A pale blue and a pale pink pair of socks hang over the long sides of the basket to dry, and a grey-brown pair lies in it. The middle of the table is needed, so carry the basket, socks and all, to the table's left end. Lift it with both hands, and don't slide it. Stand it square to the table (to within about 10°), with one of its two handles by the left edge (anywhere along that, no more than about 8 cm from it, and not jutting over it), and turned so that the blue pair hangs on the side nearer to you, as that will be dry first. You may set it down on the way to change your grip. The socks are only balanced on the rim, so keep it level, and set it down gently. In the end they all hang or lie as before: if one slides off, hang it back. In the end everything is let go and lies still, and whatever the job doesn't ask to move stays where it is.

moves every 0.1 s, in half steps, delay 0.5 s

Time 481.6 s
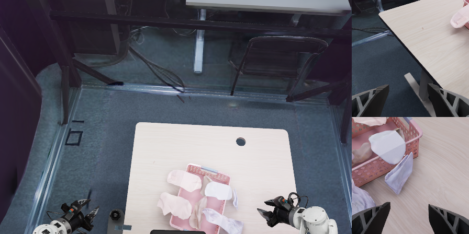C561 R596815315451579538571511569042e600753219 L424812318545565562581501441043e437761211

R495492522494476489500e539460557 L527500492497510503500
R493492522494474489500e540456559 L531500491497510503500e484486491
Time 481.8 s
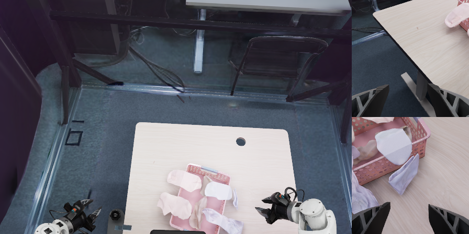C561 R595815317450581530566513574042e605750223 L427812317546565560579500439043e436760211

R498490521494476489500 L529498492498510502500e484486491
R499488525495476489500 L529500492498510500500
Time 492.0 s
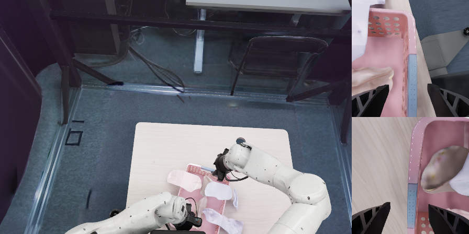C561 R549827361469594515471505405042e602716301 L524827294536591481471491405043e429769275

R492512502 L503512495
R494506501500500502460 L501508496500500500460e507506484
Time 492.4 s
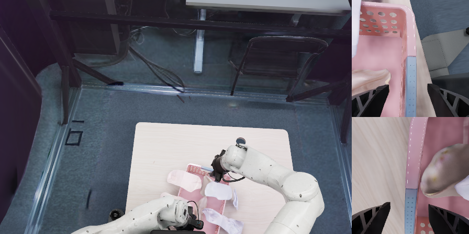C561 R547832361469594514472505404042e598719303 L526832292536592481472492404043e431770273

R498500502502502500487 L500500498498500498487
R498498502502500500487 L499500496500500500487
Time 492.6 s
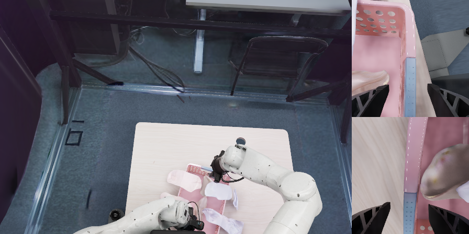C561 R546834361469594513472504404042e598720304 L526834292536592481472491404043e432771272

R498498500500500500487 L499500496500500500487
R500494500 L499494496
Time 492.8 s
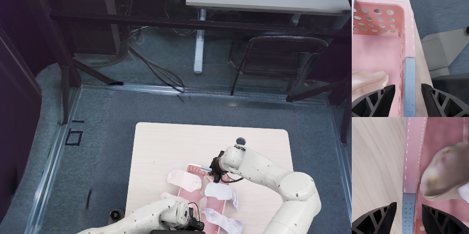C561 R546835361469594513472504404028e597721304 L526834292535592482471492405029e432771272

R500488502 L500490498
R500472502 L500474500
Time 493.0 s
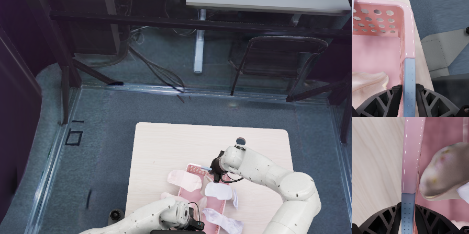C561 R546835361469594514472504404013e597721304 L526834292536592481471492405014e433771271

R501458504 L500462500
R502452508 L501458504
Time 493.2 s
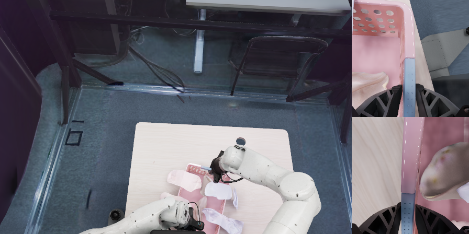C561 R545835362469594514472505404013e597721304 L526834292536592481471492405014e433771271

R502452508 L501458504
R502462508 L499468504
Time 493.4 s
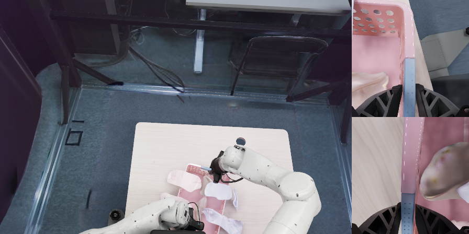C561 R545834361469594513472504404013e597720304 L526834291536592481472491405014e432771271

R501474506 L498478502
R501486506 L500490502
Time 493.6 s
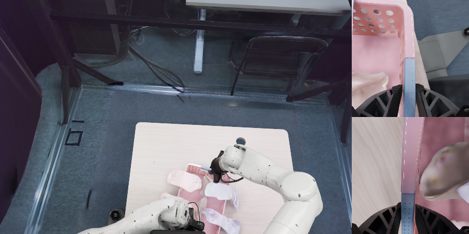C561 R545833361469594513472504404013e598720304 L526832291536591481472491405014e432771271

R501492506
R501496504
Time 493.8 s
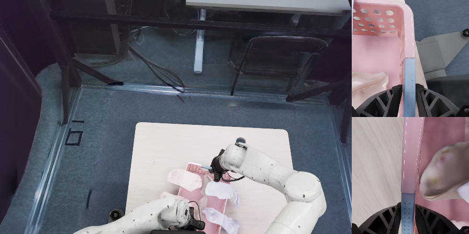C561 R545828361469594513472504404013e600717303 L526827291536591481472491405014e432770273

R501496504
R501496504
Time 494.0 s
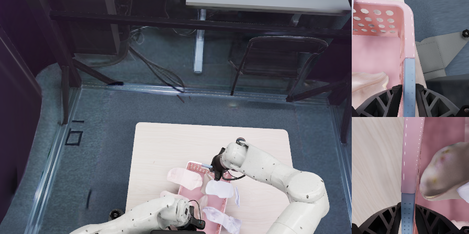C561 R545825361469594513472504404013e601715302 L526824291536591481472491405014e431770274

R501496504
hold
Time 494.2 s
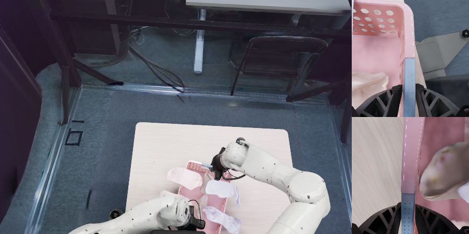C561 R545824361469594513472504404013e601714302 L526823291536591481472491405014e431770275

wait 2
R500500500500502500490 L494500499
R502500500500504500490 L488500501498504500490
R504500499500510500490 L479500505498510500490
R504500499502512500490 L473500506498512500490
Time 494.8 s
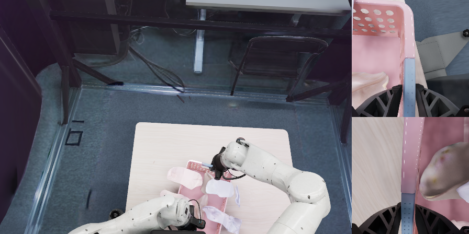C561 R545823361469594513472504404013e601714302 L526823292536592481471492405014e431770275

R504500499502510500490 L475500506500510500490
R503500497500512500490 L475500506500510500490
R505502497500514500490 L471500508498512500490e474478522
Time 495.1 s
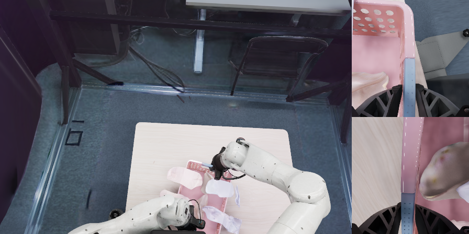C561 R545823361469594513471504404013e601714302 L526823292536592481471492405014e431770275

R505502497500514500490 L469500509498514500490e473474528
R505502497500514500490 L470502511500514500490
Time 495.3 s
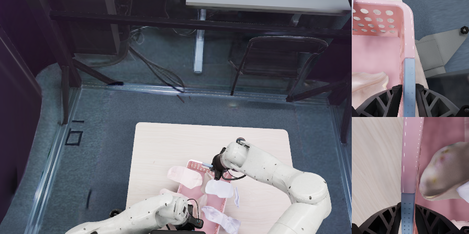C561 R546823361470594514468504405013e602714301 L524823292535592480468492406014e430769276

R505502495500510500490 L477502505500510500490
R505502493500510500490 L477500505500510500490
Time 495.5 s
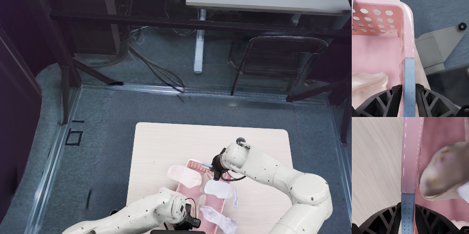C561 R546823361470594516464505407013e603714300 L521823293534592479464492407014e427767277

R505502495500512500490 L473500508500512500490e478476523
R503502495500514500490 L470500511498512500490e478470529
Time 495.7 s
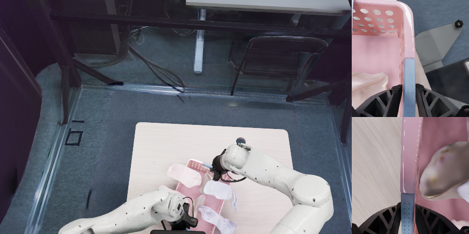C561 R546823361471594517459504409013e604715300 L519823294533591476459491409014e425765279

R505500495502514500490 L468502513500514502490
R505502493502512500490 L470502513500514502490
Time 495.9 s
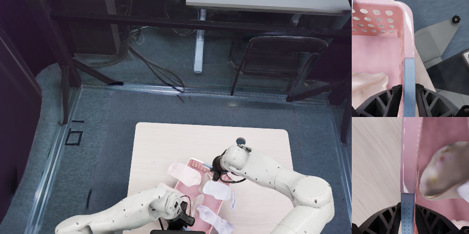C561 R546823360472594519455504411013e604715299 L516823295532591475455492411014e423764281

R504504491500512500490 L471502508498512500490
R504502491500512500490 L472502510498512500490e482472522
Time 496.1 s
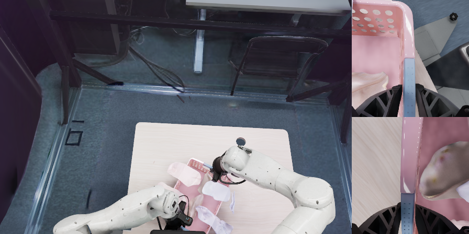C561 R547823360472594519453504412013e605715298 L514823295531591475453492412014e422763281

R502502491500514500490 L472500512500512500490e483468526
R503500493500514500490 L468500515500514502490
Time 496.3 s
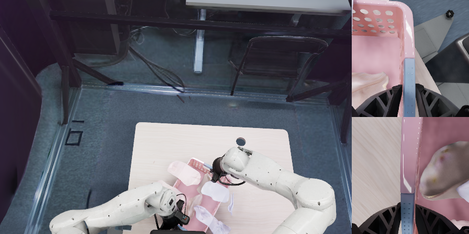C561 R547823359474594521447504415013e606716297 L511823297530591473448492415014e419759284

R504504489500512500490 L470502513500514502490
R504504489500512500490 L472502512500512500490
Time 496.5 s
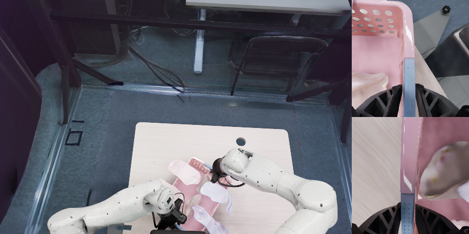C561 R547823359475594523444505417013e607716296 L508823298528592471444492418014e418758286

R502504489500514500490 L472502512498512500490
R502502489500514500490 L470500515498512500490e489470523
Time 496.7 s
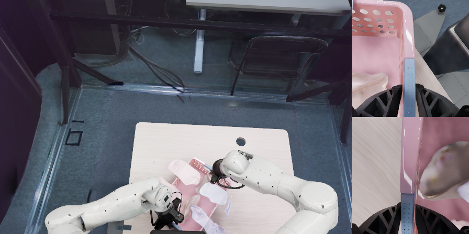C561 R547823358476594524440505420013e608717295 L506823299527591470440492420014e416755287

R502502489500514500490 L470500515500512500490e488466527
R500502490500514500490 L469502517500514502490
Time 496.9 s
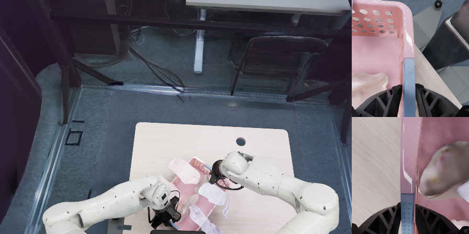C561 R547823357477594525436505423013e608718294 L503823300525592469436492424014e415753289

R501504487500514498490 L471502517500514502490
R501502487500512498490 L473502516500514502490
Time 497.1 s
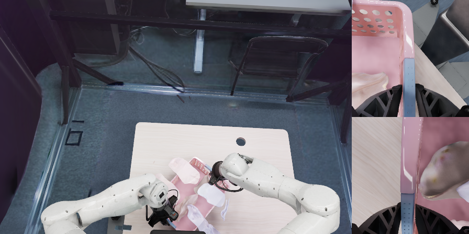C561 R547823356478594526433505426013e609718293 L500823301524592468432492427014e414752290

R501502487500512500490 L472500514500512500490
R499502488500512500490 L473500516498512500490e494470520
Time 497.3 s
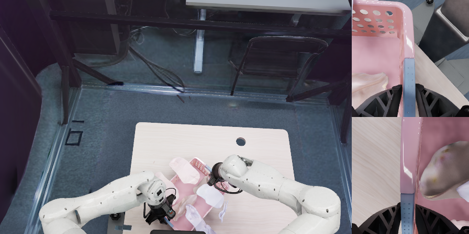C561 R547823355479594527429505430013e609719292 L498823303523591466429492430014e413749292

R499504486500514500490 L473502516498512502490e495468524
R497502488500514500490 L472502521500514502490
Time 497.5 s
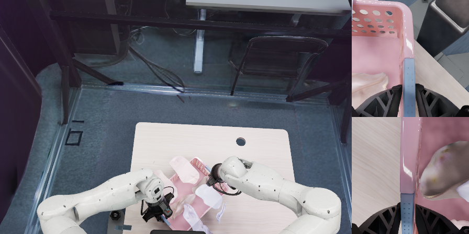C561 R547823355480594528426505433013e610720292 L496823304521591466427492433014e412747293

R497502486498514500490 L471502519500514500490
R497502486500514500490 L471502519500512500490
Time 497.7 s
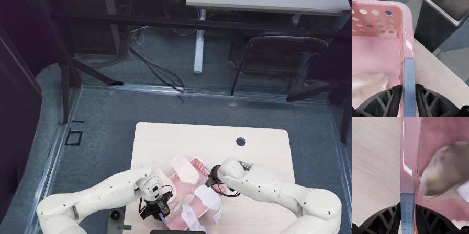C561 R547823353482594529423505437013e610720291 L493823306519592465422492437014e412745294

R497502488500512500490 L475500516500510502490e498474517
R497504486500512500490 L475500518500512502490e500470520
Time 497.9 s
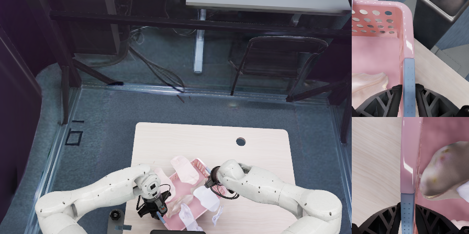C561 R547823352484594530420505441013e610721290 L490823307517591463420491441014e411743296

R495502487502514500490 L474500522500514502490
R497502484500514500490 L474502520500514500490
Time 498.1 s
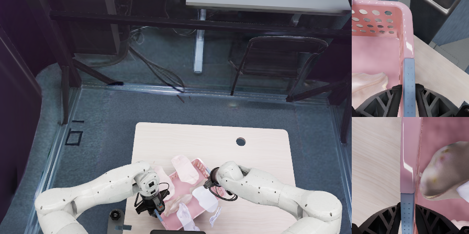C561 R547823351485594530417505445013e611722290 L488823309515591462417492445014e411741297

R497504484500514500490 L476502520500514500490
R495502485500514500490 L474500520500514500490e502476518
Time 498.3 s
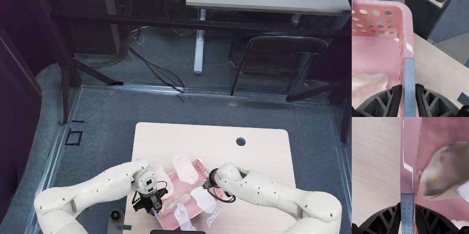C561 R546823350487594531414505449013e611722290 L485823311514591462414492449014e411740298

R495502487500512500490 L477500517500510502490e504472520
R494502489500512500490 L478500519500512502490
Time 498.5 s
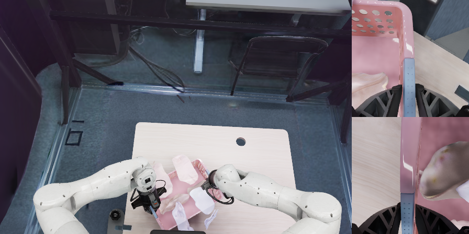C561 R546823349488594532412505453013e611723289 L483823313512592461412491453014e411737300

R493504485500514500490 L476502522500514502490
R490502484500514500490e497520495 L476502522500514502490
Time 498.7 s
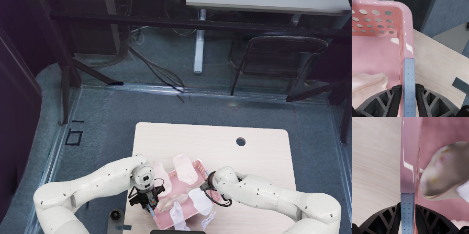C561 R545823347490594532410505458013e611724289 L481823315510591461410492458014e411736301

R490502484500514500490e497520495 L476502522500514500490e508476517
R490506482500514500490 L474502522500514500490e509472521
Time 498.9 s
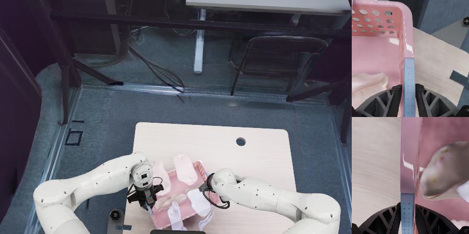C561 R545823346491594532408505461013e611724289 L479823316509591460408492462014e411735302

R493504485500510500490 L479500517500510502490
R493502485500510500490 L482500518500510502490
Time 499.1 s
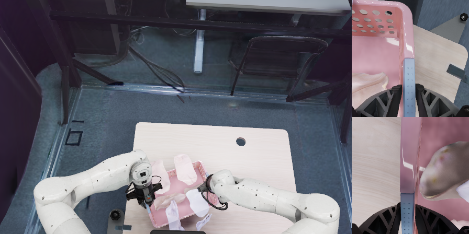C561 R544823345492594533406504465013e610725289 L477823318507592460407492465014e412733303

R490504482500514500490 L478500521500514500490
R488504482500516500490 L477502526500516500490e512478518
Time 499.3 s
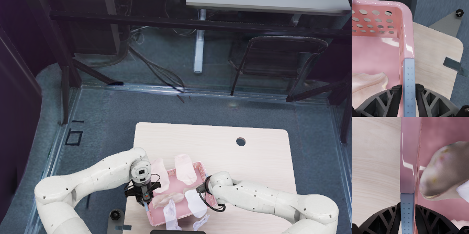C561 R544823344494594533405505470013e610727289 L475823320504592460405492470014e412732304

R487504480500514498490 L477502526500516502490e515474521
R486502483500514500490 L475500526500516502490
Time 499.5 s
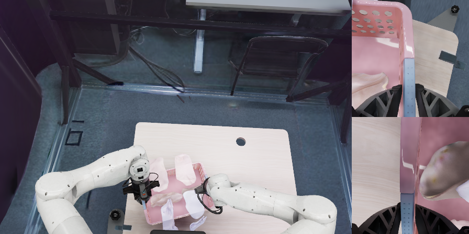C561 R542823342496594534403504476013e610728288 L473823322502592460403492476014e413729306

R489502486498510500490 L483500516500508502490
R489508486498510500490 L485506516500508502490
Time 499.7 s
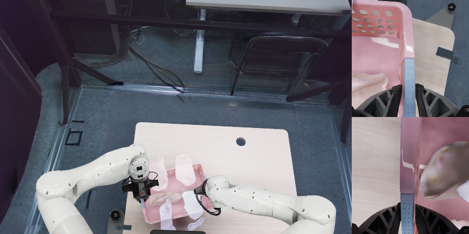C561 R542823340497594534402504480013e609729289 L471823324500591460402492480014e414728307

R488512484500512500490 L484510520500512502490e516486515
R486514483500512500490 L482512520500512500490e518484517
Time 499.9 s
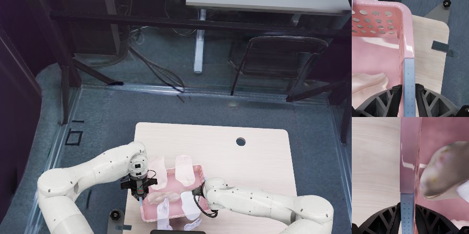C561 R541823339499594534401504485013e608730289 L470823325499591459402492484014e415727308

R486514485500510500490 L482510520500512500490
R487512487500508500490 L483510518500510502490
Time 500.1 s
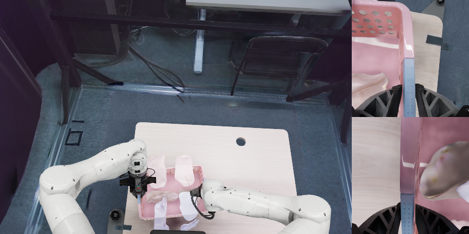C561 R540823337501594534401505491013e607732290 L468823328496591460401492491014e416725310

R492510490500506498490 L490508512500506502490
R496514493 L493512508
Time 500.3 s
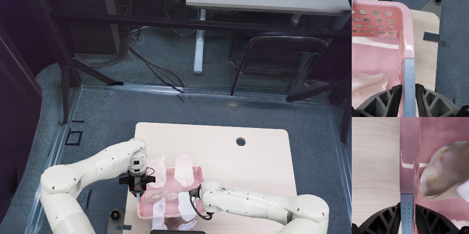C561 R539824336502594534400505495013e606733290 L467824330495591460401491494014e417725311

R499518494 L495516503
R499520494498502500490 L496516501500502500490e510496506
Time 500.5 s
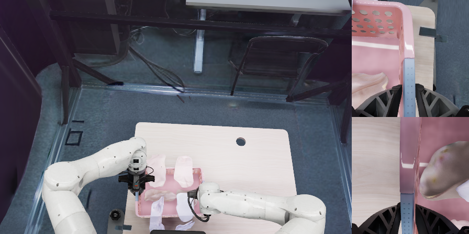C561 R538824335504594534400505498013e605734290 L466825331493591460400492498014e419723312

R499518494 L496516501e510494506
R499516496 L495512503
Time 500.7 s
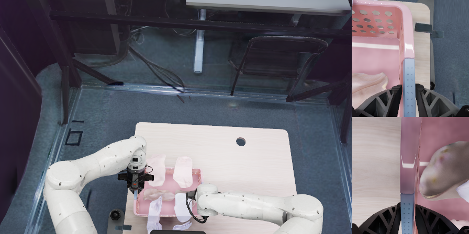C561 R536825334505594534400505502013e604736291 L464825333491591460400491502014e420723313

R499514496 L497510503
R499514494 L497510503
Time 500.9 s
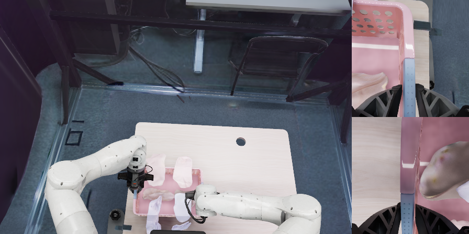C561 R536826334506594534400505503013e603737291 L464826334491591460400491502014e421724313

R499514494 L496512501
R499514494 L496512501
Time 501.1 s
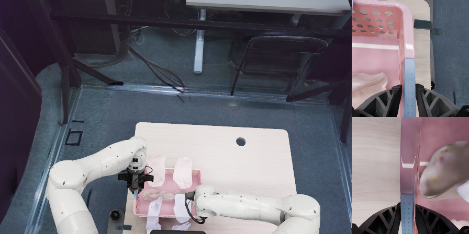C561 R536828333506594534400505503013e603737291 L464828333491591460400491503014e422724314

R499514494 L496512501
R499512494 L496508501
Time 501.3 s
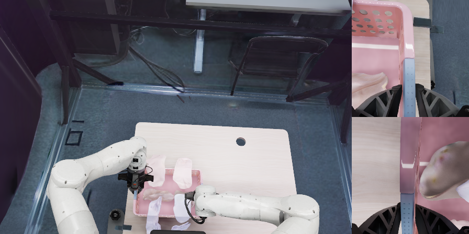C561 R536829334506594534400505504013e602738291 L464829334490591461400491503014e423724314

R499512494 L496508501
R501514496 L498510500
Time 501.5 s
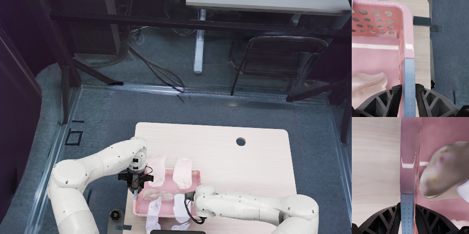C561 R536830334506594534400505504013e602738291 L463830334490591461400491503014e423724314

R501514494 L498512500
R501514494 L498510500
